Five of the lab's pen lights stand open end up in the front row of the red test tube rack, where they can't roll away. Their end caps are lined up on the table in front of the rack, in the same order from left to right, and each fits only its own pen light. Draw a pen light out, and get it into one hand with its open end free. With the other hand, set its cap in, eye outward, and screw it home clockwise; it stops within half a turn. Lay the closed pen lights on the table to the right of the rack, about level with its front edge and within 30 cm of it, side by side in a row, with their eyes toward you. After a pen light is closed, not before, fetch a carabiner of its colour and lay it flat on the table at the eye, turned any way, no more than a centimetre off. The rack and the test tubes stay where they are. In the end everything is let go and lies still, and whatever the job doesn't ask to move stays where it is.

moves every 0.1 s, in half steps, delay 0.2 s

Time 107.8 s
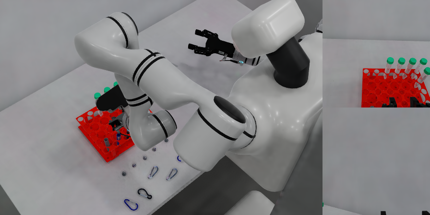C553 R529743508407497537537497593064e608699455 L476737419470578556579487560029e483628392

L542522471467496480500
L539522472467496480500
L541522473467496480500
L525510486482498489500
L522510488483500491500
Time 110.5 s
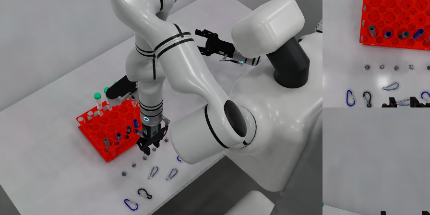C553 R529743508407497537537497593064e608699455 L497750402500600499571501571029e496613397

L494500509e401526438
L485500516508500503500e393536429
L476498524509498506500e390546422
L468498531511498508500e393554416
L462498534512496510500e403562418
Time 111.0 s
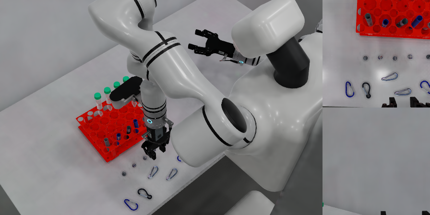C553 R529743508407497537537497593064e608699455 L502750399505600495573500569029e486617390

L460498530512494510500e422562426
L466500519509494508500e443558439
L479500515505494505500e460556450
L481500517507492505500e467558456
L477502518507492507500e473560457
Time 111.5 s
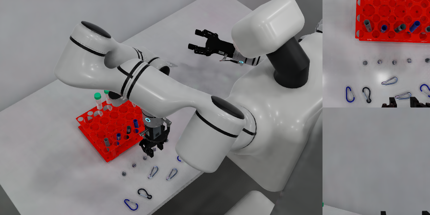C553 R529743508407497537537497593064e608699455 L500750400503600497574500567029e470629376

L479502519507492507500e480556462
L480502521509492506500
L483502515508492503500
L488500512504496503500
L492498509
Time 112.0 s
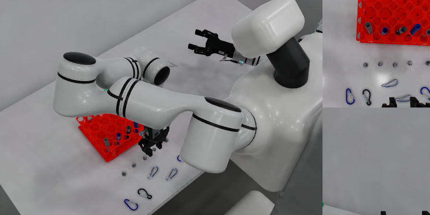C553 R529743508407497537537497593064e608699455 L498750402501600499572500569029e466639370

L495498505
hold
hold
hold
hold
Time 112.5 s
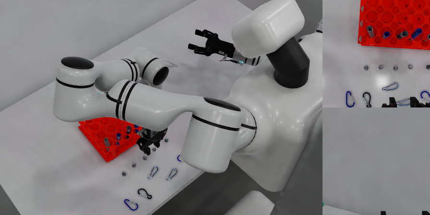C553 R529743508407497537537497593064e608699455 L497750403500600500571500570029e465640369

hold
L482504509500500500493
L465506516500500500493
L436512530
L416516538
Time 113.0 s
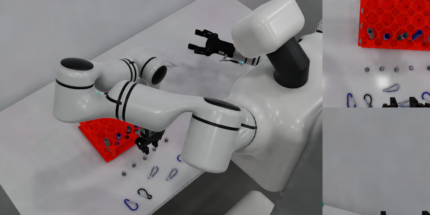C553 R529743508407497537537497593064e608699455 L494751404500600499573501569023e465641369

L399518545502494500500
L396518547502494500500
L411518544
L427518534
L456528521
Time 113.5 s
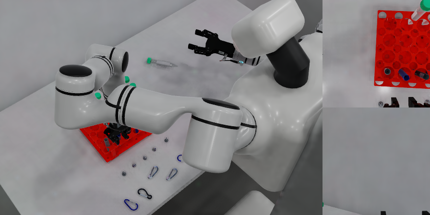C553 R529743508407497537537497593064e608699455 L469755415499600501572500569022e465645368

L474536512
L495536505
L499530504
L502522502
L500518500
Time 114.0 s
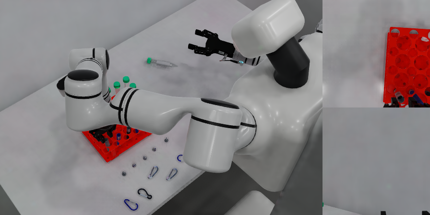C553 R529743508407497537537497593064e608699455 L463762418500600500571500570022e467651372

L500514500
L498514500
L498508500
L498504500
hold
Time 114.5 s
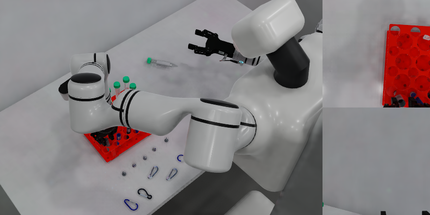C553 R529743508407497537537497593064e608699455 L463765418500600500571500570022e468654372

hold
R497502483501492496469 L498502502500500500478
R495506469502484490469 L498504502500500500478
R494510452503476484479 L500504500500500500488
R494514440504472478495e541520436 L500502500500500500489
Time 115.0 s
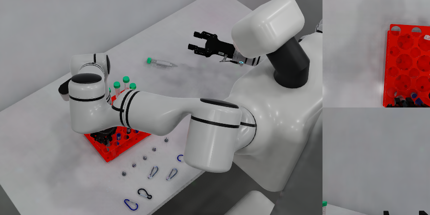C553 R528743504404500529529495596036e611700452 L462765418500600500571500570012e468654373

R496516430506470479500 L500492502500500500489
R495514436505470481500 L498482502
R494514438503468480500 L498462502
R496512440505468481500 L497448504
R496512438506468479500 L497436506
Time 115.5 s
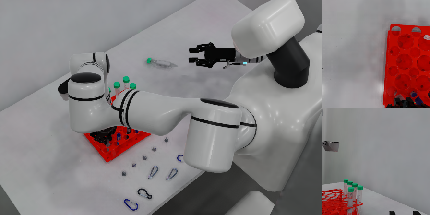C553 R526746488401515504503491600034e617702445 L463762418500600500571500570012e468652372

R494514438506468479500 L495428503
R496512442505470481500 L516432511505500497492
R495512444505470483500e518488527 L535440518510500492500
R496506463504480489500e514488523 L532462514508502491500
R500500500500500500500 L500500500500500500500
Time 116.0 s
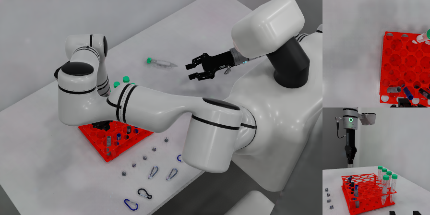C553 R524750472408532478473490596034e621701448 L467747420504600503571495570000e466643369

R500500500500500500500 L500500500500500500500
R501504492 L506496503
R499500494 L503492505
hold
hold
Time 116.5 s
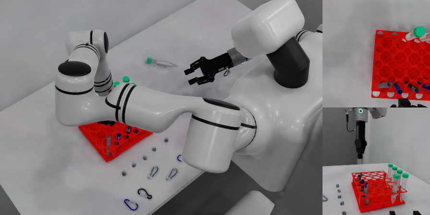C553 R524750470409534476471490595034e622700450 L468746421505600504571494570000e465642369

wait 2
L492518501498500502528
L482538497495500505528
L479560494495500507521
L480572497495500507505
L490562496
L502546500
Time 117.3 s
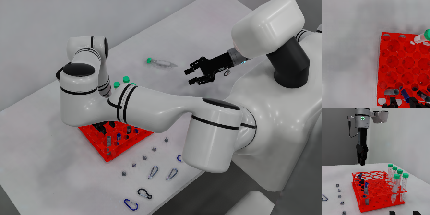C553 R524750470409534476471490595034e622699450 L463755420500600501571499570027e467647371

L502530500
L500522498
L498518498
L498516498
L497512495
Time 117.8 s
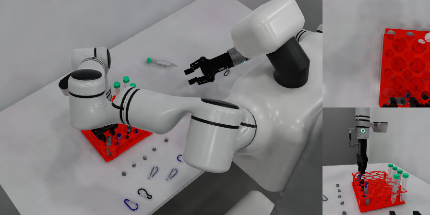C553 R524750470409534476471490595034e622699450 L463763420500600501571499570027e469653373

L495508495
L491506492
L491506492
L495504495
L496502497
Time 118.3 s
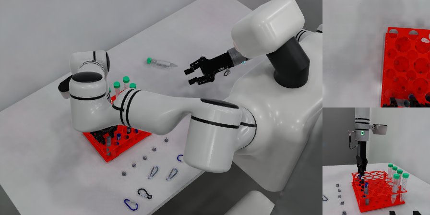C553 R524750470409534476471490595034e622699450 L462765419500600500571500570027e469654373

hold
hold
R498502487501494496500 L498504498500500500472
R497506473501486492500 L498506498500500500472
R495508459504478489500 L498504500500500500484
R494508450505472485500 L498504500500500500487
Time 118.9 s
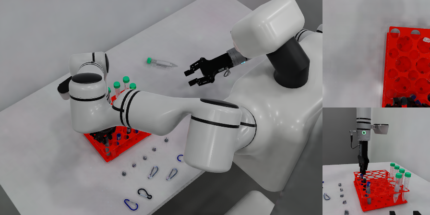C553 R524751468411537472466491594034e621699451 L462765419500600501571499570013e469654373

R493508446505470483500 L498494500500500500487
R493508448505472485500 L496482499500500500487
R493508446505472485500 L496464499
R493508446505470485500 L498448502
R493508446505470485500 L497436504
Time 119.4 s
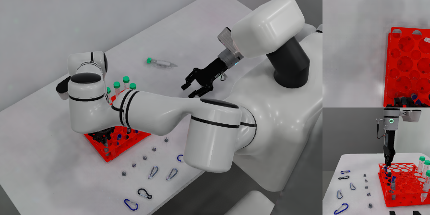C553 R523754454427550453444496583034e617697458 L461762418500600500571499570013e468652372

R493508446503470484500 L498430502
R495506469502482490500 L519434509505500497490
R495500491 L539440519510500492490
L534462514507502493490
L540488515510502492490
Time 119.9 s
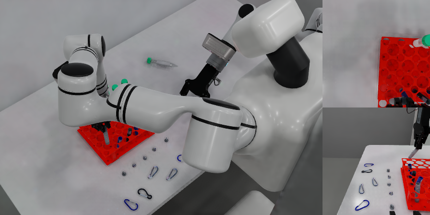C553 R521755445442558442429500571034e610695463 L465747420504600504571495570013e465644369

L559504522513500486490
L569508526515500482490
L569510524515500484490
L571510524515500484490
L569510524515502484490
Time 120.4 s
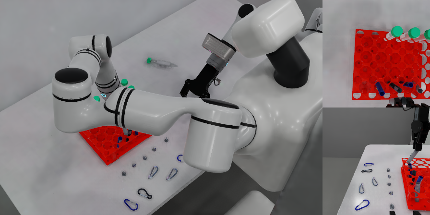C553 R521755445442558442430500571034e610695463 L479746426514598514569480569013e464644365

L569510526515502484490
L573510525515500482490
L573508525515500482490
L571510524515500484490
L573508527517500485490
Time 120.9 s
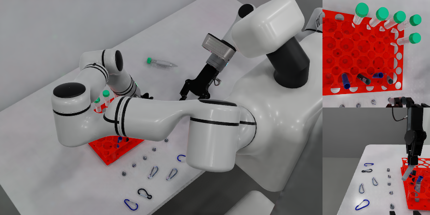C553 R521755445442558442430500571034e610695463 L497749432529592528565460564013e464651361

L573508525517502483490
L565506523513502486490
L555504524510500490490
L547500522508500491490
L538504513505500493490
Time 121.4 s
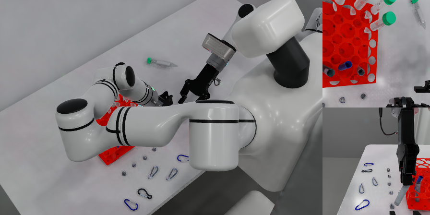C553 R521755445442558442430500571034e610695463 L512750439538584538560446559013e465658360

L525502510505500495490
L519500509
L516496511
L516494513
L514496513
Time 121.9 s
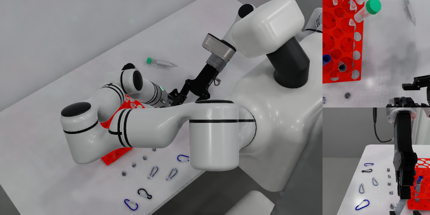C553 R521755445442558442430500571034e610695463 L517751441541582540558443558013e466661361

Re507496505 L514496513
Re507496505 L514496513
R501500506 L512496512
L507498507
L503498505
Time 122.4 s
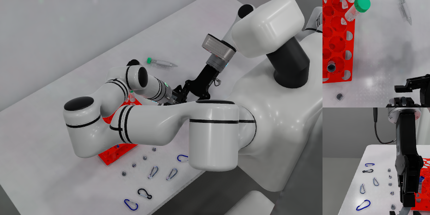C553 R521755444442557442429500571034e610694463 L520750444541582540558443558013e467661364

hold
hold
hold
R500500500500500500467
R500500500500500500467
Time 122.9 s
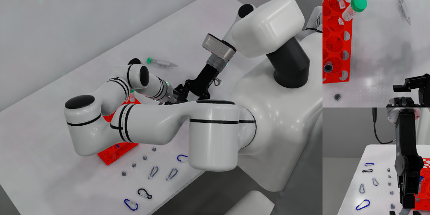C553 R522755445442558442429500571034e610694464 L520750444541582540558442558013e467661364

R498500502502500500479
R500500500500500500483
R500500500500500502483
R498498500500500502483
R498498500
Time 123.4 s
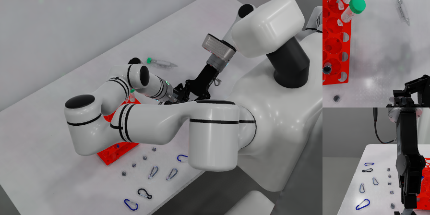C553 R522755445442558442429500571018e610694464 L520750445541582541558442557013e467661365

hold
hold
hold
L498500498500500500514
L498500498500500500513
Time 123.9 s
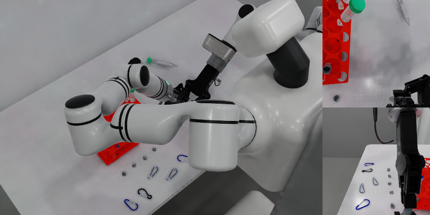C553 R522755445442558442430500571018e610694464 L520750445541582541558442557013e467660364

L493486493500500500510
R503502496500500498489 L486474489
R502502498500500498489 L484472489
R502502498500500500489 L483478491
L490488496
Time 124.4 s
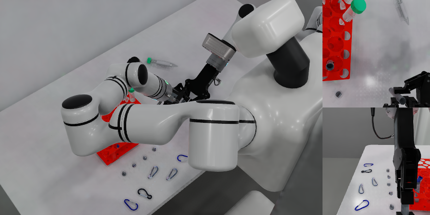C553 R521755445442558442430500571012e611694464 L519746442541582540558443557024e466658363

L496494501
hold
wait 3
L484506487497500504494
L468516472492500509495
R500500500503500496490 L443534443483500517500
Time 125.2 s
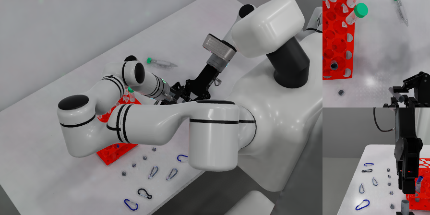C553 R522755445442557442430500571012e611694463 L516745440540583539559444558021e465656361

R500500500505500495490 L428544425478502523500
R500500502511498494490 L413550416477502526500
R501502504512500488490 L408552411475500526500
R499500504514500488490 L406554409475500526500
R499500504514500490490 L404554410475500528500
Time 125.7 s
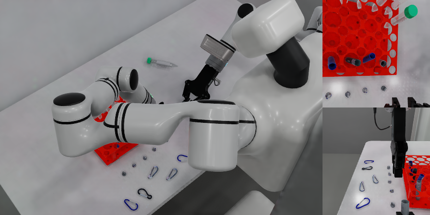C553 R522755444445563445430501571012e611694464 L499756422524594523567466566020e464652359

R500500502512500492490 L409552415475500526500
R502500502510500492490 L418546421477500525500
R499500504507500495490 L437542440482500519500
R499500504507498497490 L455540456487502514500
L477538478495500507500
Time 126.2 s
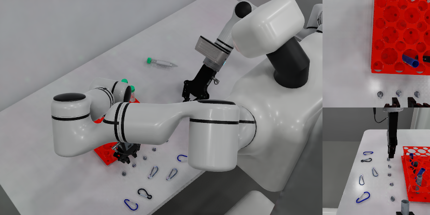C553 R522755444450571451430500572012e611693465 L478768401503600503571496570020e464652359

L493538491
L502530500
L504522501
L502516498
L500516500
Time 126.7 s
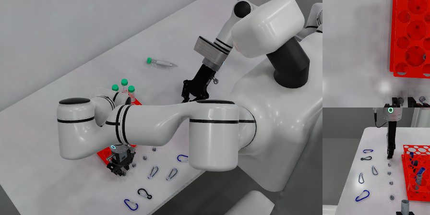C553 R522756444451573452430500571012e611693466 L475776399500600501571500570020e465656360

L500512500
L500506500
hold
hold
hold
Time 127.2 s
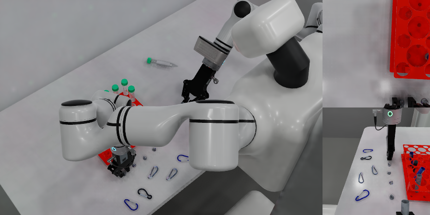C553 R522756445451573452430500571012e611693466 L475778399500600501571500570020e465658360

L500502498500500500480
L500502498498500500480
L500500500500500500490
hold
hold
hold
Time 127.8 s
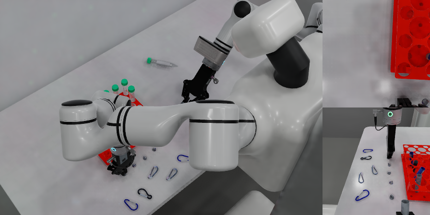C553 R522756445451573452430500571012e611693466 L475778399500600501571500570003e465658360

L500480500503500494498
L502460500508500491498
L508448514512498488498
L520444524515500486498
L544444552520498481498
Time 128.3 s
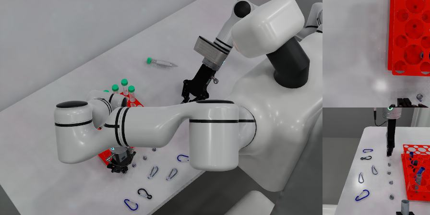C553 R522756445451573452430500571012e611693466 L477772399506600505572493569003e464654356

L565446570522498477498
L579446583524498476498
L583446583525500474498
L585444586525500474498
L587446586525498474498
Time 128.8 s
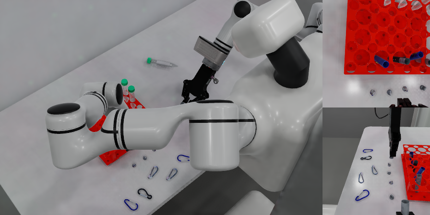C553 R522756445451573452430500571012e611693466 L493758417525594524568466565003e463652352

L580450577523500475498
L572456567520500479498
L556470554513500486498
L545478544508500491498
L533486532
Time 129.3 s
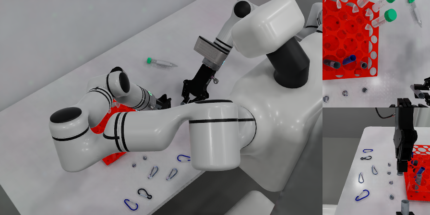C553 R522756445451573452430500571012e611693466 L511747435541582540559443557003e464656354

L520490524
L513494517
L512496512
L507498509
L503498505
